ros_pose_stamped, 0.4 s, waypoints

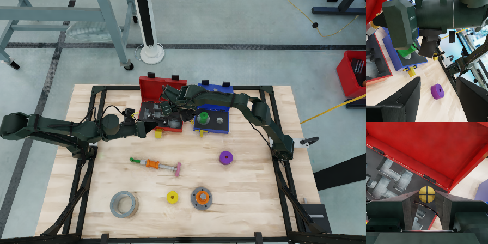R 227 31 103, 45 22 -86, 40 -92 -3, 22. L 73 124 193, 33 -91 -24, -47 -39 79, 35. Camera -304 10 1007, 43 -1 -90, 0 -100 1
right_pose: {position: {x: 0.2269, y: 0.0311, z: 0.1034}, orientation: {x: -0.946, y: -0.194, z: -0.252, w: 0.065}}
right_gripper: {position: 0.0222}
left_pose: {position: {x: 0.0730, y: 0.1238, z: 0.1931}, orientation: {x: 0.782, y: -0.104, z: 0.285, w: 0.544}}
left_gripper: {position: 0.0350}

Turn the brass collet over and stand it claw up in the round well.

right_pose: {position: {x: 0.2284, y: 0.0341, z: 0.0909}, orientation: {x: -0.945, y: -0.207, z: -0.248, w: 0.051}}
right_gripper: {position: 0.0000}
left_pose: {position: {x: 0.0729, y: 0.1238, z: 0.1931}, orientation: {x: 0.782, y: -0.105, z: 0.285, w: 0.545}}
left_gripper: {position: 0.0356}
